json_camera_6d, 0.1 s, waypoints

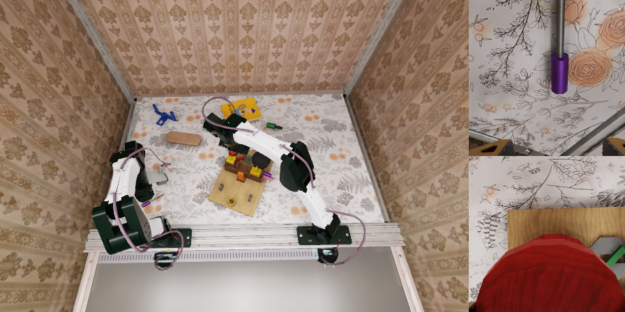R 9 -45 978, 16 11 98, 93 32 -19, 67. L -359 145 914, -18 58 79, 56 73 -41, 42. Camera 958, -3 -49 -87
{"right": {"position": [0.009, -0.045, 0.978], "rotation": [0.332, -0.942, 0.054, 0.929, 0.317, -0.189], "gripper": 0.067}, "left": {"position": [-0.359, 0.145, 0.914], "rotation": [0.811, -0.366, 0.456, 0.556, 0.725, -0.406], "gripper": 0.042}}

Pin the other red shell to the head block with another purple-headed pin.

{"right": {"position": [0.011, -0.043, 0.976], "rotation": [0.327, -0.944, 0.051, 0.928, 0.310, -0.207], "gripper": 0.027}, "left": {"position": [-0.358, 0.148, 0.914], "rotation": [0.811, -0.360, 0.461, 0.558, 0.713, -0.425], "gripper": 0.042}}
